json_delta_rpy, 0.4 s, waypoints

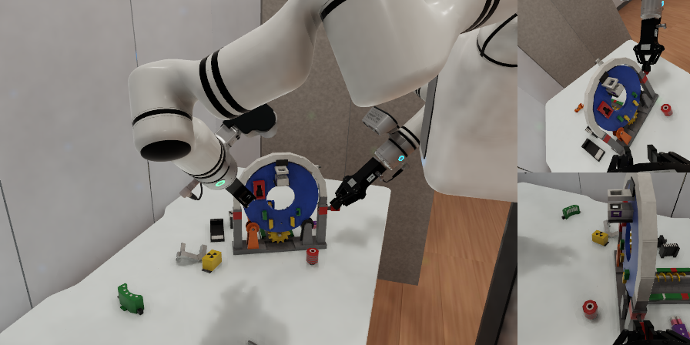R 235 -83 108, 62 33 -71, 45 -89 -2, 8. L 363 173 228, 8 -80 -59, -82 28 -49, 25. Camera 117 763 515, 32 -88 -37, -94 -34 0

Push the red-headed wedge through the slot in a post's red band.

{"right": {"position": {"x": 9.4, "y": 3.7, "z": 0.6}, "rotation": {"roll": -0.8, "pitch": -0.3, "yaw": -0.6}, "grip": 0.00}, "left": {"position": {"x": 0.2, "y": 0.0, "z": 0.1}, "rotation": {"roll": 0.0, "pitch": -0.1, "yaw": 0.0}, "grip": 0.39}}
